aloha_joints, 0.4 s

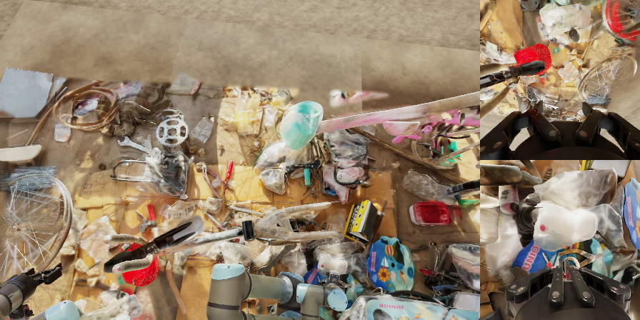R joints -18 -132 160 -129 -79 -264, 112 -552 66, 13 -23 -97, -39 -91 16, 7. L joints 108 -107 80 -88 -101 18, 381 513 568, 45 -3 -89, 3 100 -2, 87. Camera 235 -127 1615, 37 -7 -93, -19 -98 0
[1.891, -1.868, 1.392, -1.542, -1.757, 0.319, 1.00, -0.313, -2.297, 2.795, -2.253, -1.386, -4.609, 0.08]

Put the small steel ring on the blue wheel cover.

[1.891, -1.868, 1.392, -1.542, -1.757, 0.319, 1.00, -0.309, -2.246, 2.823, -2.333, -1.385, -4.605, 0.00]
